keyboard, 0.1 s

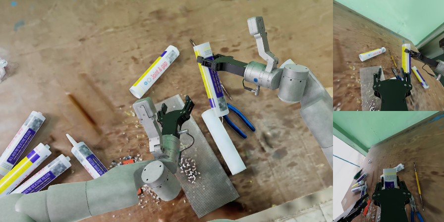R 119 847 491, -76 40 51, 64 55 53, 45. L 26 867 354, 14 40 91, 85 -52 10, 70. Camera 1048, 0 93 36, 100 0 0

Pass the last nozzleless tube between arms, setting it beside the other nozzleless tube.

R> d28 f5 s1 k1 q1 l4 x11 L> a22 f8 s14 k4 q2 j2
